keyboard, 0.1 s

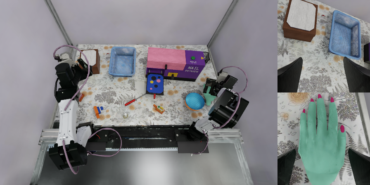R 525 893 496, 19 72 67, 97 -2 -26, 92. L -289 674 506, -2 31 95, 92 -37 14, 73. Camera 940, 2 88 47, 100 -2 0

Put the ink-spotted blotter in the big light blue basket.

R> a9 r15 s2 L> d24 f15 s2 k2 e3 l5 x1
